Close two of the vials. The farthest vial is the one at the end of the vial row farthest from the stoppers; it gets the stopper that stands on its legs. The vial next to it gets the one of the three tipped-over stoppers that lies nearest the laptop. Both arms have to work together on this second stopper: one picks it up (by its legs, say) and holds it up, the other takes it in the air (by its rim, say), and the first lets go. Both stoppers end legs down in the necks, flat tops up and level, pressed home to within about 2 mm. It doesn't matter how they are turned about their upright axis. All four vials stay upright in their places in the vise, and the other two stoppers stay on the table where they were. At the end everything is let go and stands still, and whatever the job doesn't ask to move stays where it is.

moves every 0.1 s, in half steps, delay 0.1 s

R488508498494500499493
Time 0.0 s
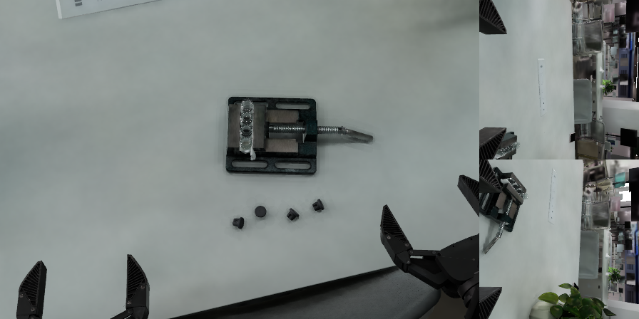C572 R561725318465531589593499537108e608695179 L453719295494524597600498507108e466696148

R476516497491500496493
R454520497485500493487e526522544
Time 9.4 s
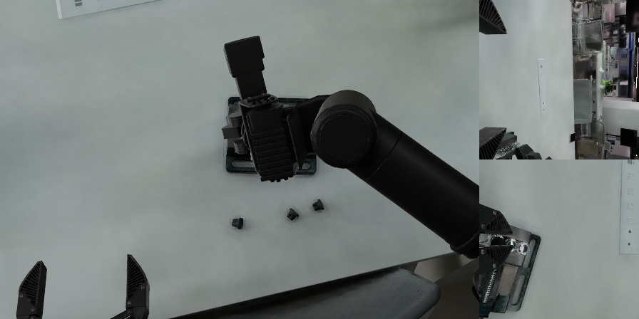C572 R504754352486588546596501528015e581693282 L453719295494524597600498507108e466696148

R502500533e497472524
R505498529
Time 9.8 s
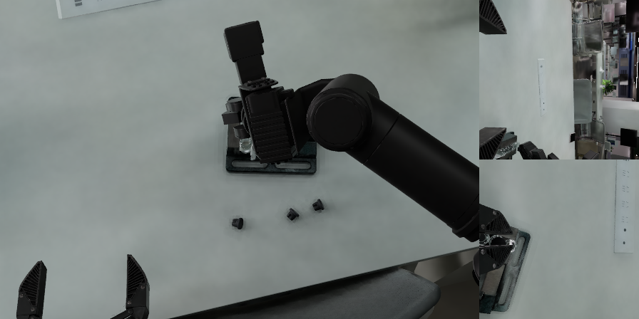C572 R505754358486588546596500527015e580690285 L453719295494524597600498507108e466696148

R496506511
R498506512
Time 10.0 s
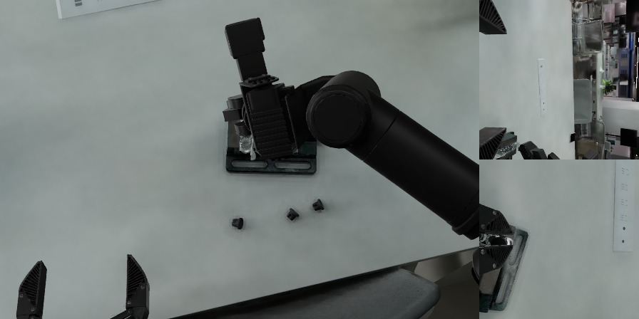C572 R504755359486588546596501528015e579689285 L453719295494524597600498507108e466696148

R498504512
R496502509
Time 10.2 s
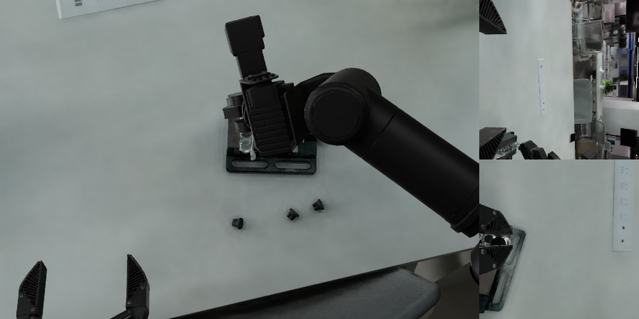C572 R505755360486588546596500528015e579688286 L453719295494524597600498507108e466696148

R495504507e500486510
R495506505e500486510
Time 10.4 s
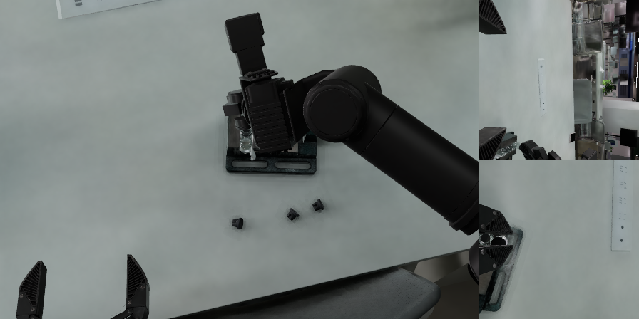C572 R503756361486588546596501528015e578687287 L453719295494524597600498507108e466696148

R503502505
hold
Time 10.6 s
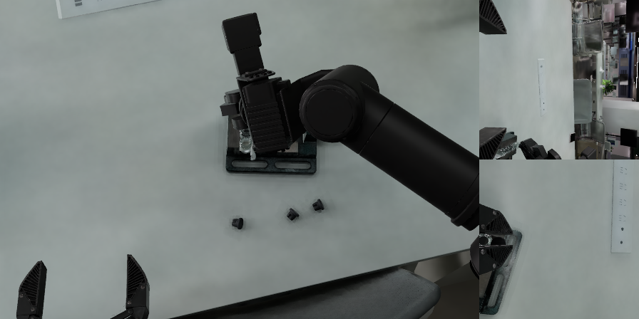C572 R504756362486587546596500528015e578686287 L453719295494524597600498507108e466696148

hold
hold
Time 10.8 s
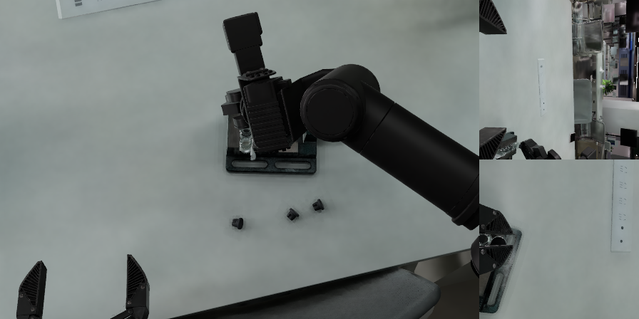C572 R504756362486587546596500528015e578686287 L453719295494524597600498507108e466696148

hold
R498504500
R498508500
R500512500
R500512500
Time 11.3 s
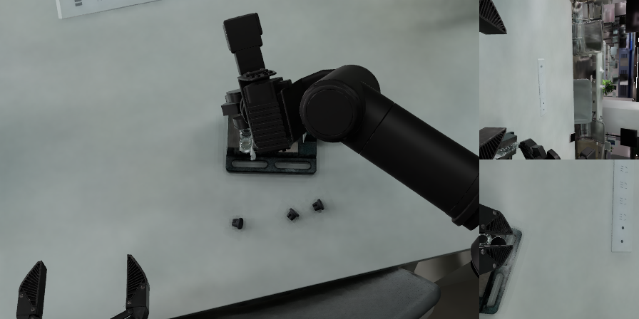C572 R504757362486587546596501528015e578686287 L453719295494524597600498507108e466696148

R500512500
R500512500
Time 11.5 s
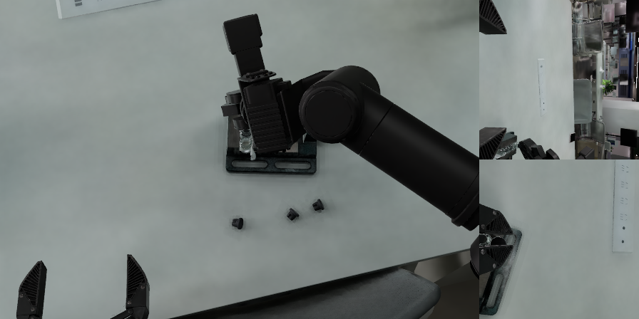C572 R504758362486587546596501528015e578686287 L453719295494524597600498507108e466696148

R500510500
R500508500
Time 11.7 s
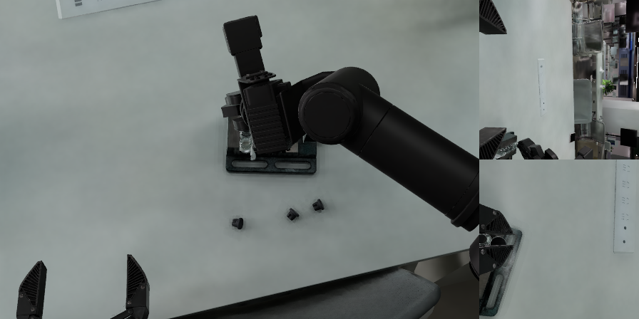C572 R504759362486588546596500528015e578687287 L453719295494524597600498507108e466696148

R500508500
R500510500e503492505
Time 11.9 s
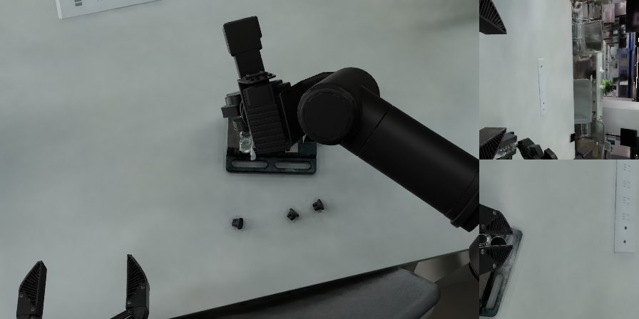C572 R504759362486588546596500528015e578686287 L453719295494524597600498507108e466696148

R500506500e503492505
R500500500
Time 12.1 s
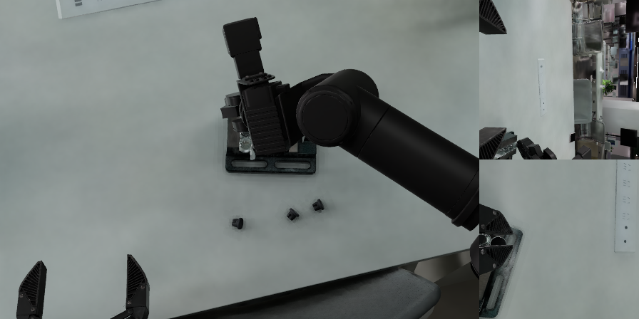C572 R504760362486587547596500528015e578686288 L453719295494524597600498507108e466696148

hold
hold
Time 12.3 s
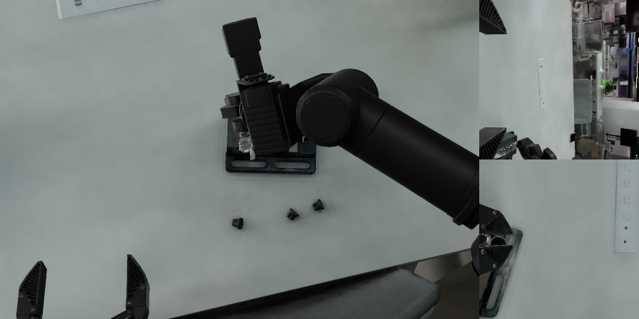C572 R504760362486587547596500528015e578686288 L453719295494524597600498507108e466696148

hold
R500502500500500500516 L504504503498504502495
R500502500500500500517 L509508504493510503495
R500502500500500500513 L517512509488518508492e428498513
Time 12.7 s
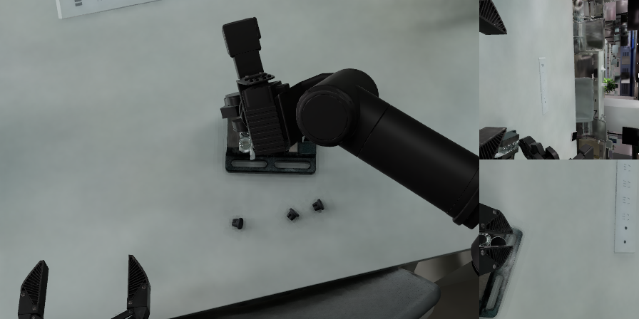C572 R504760362486587547596500528021e578686288 L454720295496526596600499505107e464696148

R500500500500500500505 L522514512486526511493e410500524
L528518515483530513491
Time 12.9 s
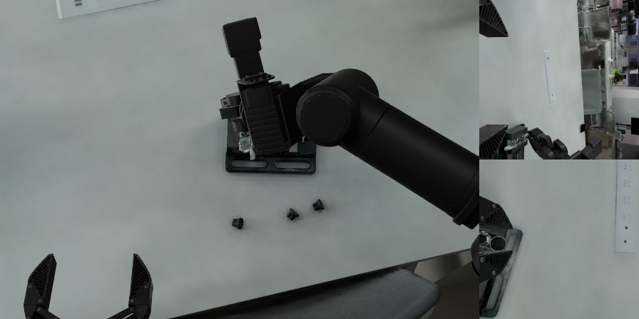C572 R504760362486587547596500528029e578686288 L456722296502531595600501497103e457697150

L527518517483530513494
R500490500 L527516519483532513492
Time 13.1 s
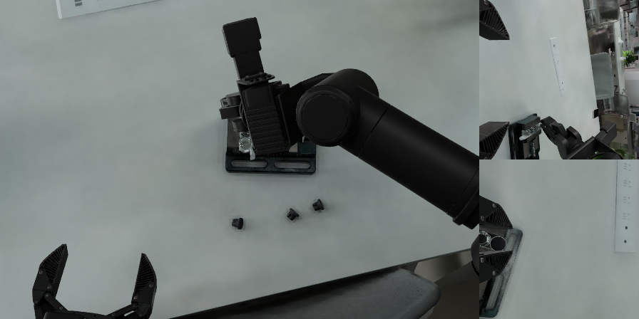C572 R504760362486587547596500528029e578686288 L459725297511538592599505486098e449697154

R500480500 L525516519483532513494
R505464497502496502500 L525516519483530513491
